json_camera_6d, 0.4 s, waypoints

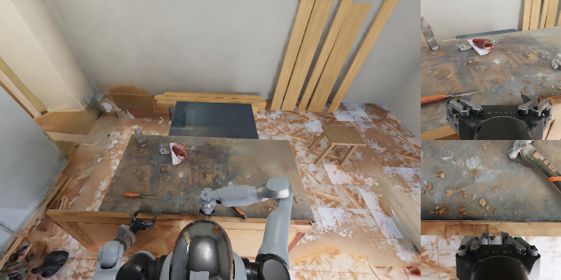R -22 494 1143, -2 66 75, 100 4 0, 23. L -359 425 1046, 22 -23 95, 95 25 -16, 102. Camera 1251, 2 -66 -75
{"right": {"position": [-0.022, 0.494, 1.143], "rotation": [0.029, -0.753, 0.657, 0.999, 0.038, -0.001], "gripper": 0.023}, "left": {"position": [-0.359, 0.425, 1.046], "rotation": [0.201, -0.939, -0.280, 0.954, 0.253, -0.164], "gripper": 0.102}}

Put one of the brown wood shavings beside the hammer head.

{"right": {"position": [-0.025, 0.499, 1.146], "rotation": [0.202, -0.731, 0.651, 0.979, 0.166, -0.118], "gripper": 0.022}, "left": {"position": [-0.359, 0.425, 1.046], "rotation": [0.201, -0.939, -0.280, 0.954, 0.253, -0.164], "gripper": 0.102}}
